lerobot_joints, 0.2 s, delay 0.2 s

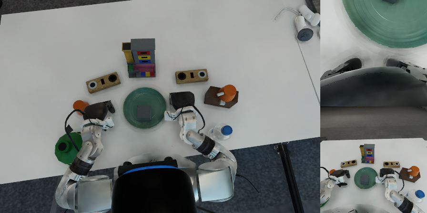R joints -5 -30 43 -27 -73 49 40, 257 -95 11, -6 25 -97, 98 22 0, 37, tips -24 59 122, -25 111 123, -53 48 55. L joints 8 42 -23 -29 40 39 -22, 246 163 12, -6 -46 -89, 99 -12 0, 38, tips 26 58 122, 30 113 119, 58 47 55. Camera 61 -17 725, 29 -3 -96, -10 -100 0
{"right_j1.pos": -5.5, "right_j2.pos": -29.9, "right_j3.pos": 43.4, "right_j4.pos": -26.7, "right_j5.pos": -73.3, "right_j6.pos": 49.3, "right_j7.pos": 40.3, "right_grip.pos": 39, "right_thumb_x.pos": -24.3, "right_thumb_y.pos": 59.1, "right_thumb_z.pos": 122.3, "right_index_x.pos": -24.8, "right_index_y.pos": 111.0, "right_index_z.pos": 123.2, "right_middle_x.pos": -53.5, "right_middle_y.pos": 47.8, "right_middle_z.pos": 54.8, "left_j1.pos": 7.7, "left_j2.pos": 41.7, "left_j3.pos": -22.6, "left_j4.pos": -29.3, "left_j5.pos": 39.9, "left_j6.pos": 39.2, "left_j7.pos": -22.2, "left_grip.pos": 40, "left_thumb_x.pos": 26.2, "left_thumb_y.pos": 57.8, "left_thumb_z.pos": 122.0, "left_index_x.pos": 30.1, "left_index_y.pos": 112.7, "left_index_z.pos": 119.0, "left_middle_x.pos": 58.0, "left_middle_y.pos": 46.9, "left_middle_z.pos": 55.3}

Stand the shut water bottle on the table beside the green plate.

{"right_j1.pos": 4.0, "right_j2.pos": -43.8, "right_j3.pos": 29.9, "right_j4.pos": -41.5, "right_j5.pos": -55.1, "right_j6.pos": 40.2, "right_j7.pos": 32.5, "right_grip.pos": 54, "right_thumb_x.pos": -25.1, "right_thumb_y.pos": 55.6, "right_thumb_z.pos": 122.6, "right_index_x.pos": -25.0, "right_index_y.pos": 111.6, "right_index_z.pos": 123.2, "right_middle_x.pos": -53.5, "right_middle_y.pos": 47.8, "right_middle_z.pos": 54.8, "left_j1.pos": 9.2, "left_j2.pos": 51.0, "left_j3.pos": -9.5, "left_j4.pos": -44.7, "left_j5.pos": 34.4, "left_j6.pos": 45.3, "left_j7.pos": -35.9, "left_grip.pos": 37, "left_thumb_x.pos": 26.4, "left_thumb_y.pos": 57.2, "left_thumb_z.pos": 122.1, "left_index_x.pos": 30.2, "left_index_y.pos": 112.8, "left_index_z.pos": 119.0, "left_middle_x.pos": 58.0, "left_middle_y.pos": 46.9, "left_middle_z.pos": 55.3}
